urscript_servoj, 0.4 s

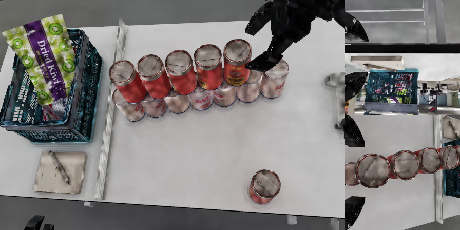R joints 79 -142 -38 -55 -66 -13 57, 558 -267 235, 3 53 -85, 100 -5 0, 84. L joints 43 35 -29 -94 126 -24 -44, 183 289 32, 95 -4 -31, 31 -2 95, 54. Camera 145 -206 866, 38 16 -91, 3 -99 -16
servoj([1.3704, -2.4712, -0.6679, -0.9643, -1.1571, -0.2264, 0.9963]) # right
rq_move(41) # right
servoj([0.7474, 0.6121, -0.5011, -1.6373, 2.1930, -0.4195, -0.7734]) # left
rq_move(117) # left

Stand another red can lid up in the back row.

servoj([1.4675, -2.5374, -0.6854, -0.9041, -1.1713, -0.2383, 0.9467]) # right
rq_move(38) # right
rq_move(114) # left
